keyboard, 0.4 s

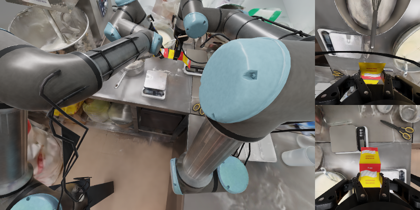R 156 588 582, 0 100 0, -16 0 -99, 59. L 82 595 594, 57 82 -3, 4 0 100, 58. Camera 740, 9 90 42, 100 -10 0

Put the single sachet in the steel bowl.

R> x38 L> a29 w2 q4 x39
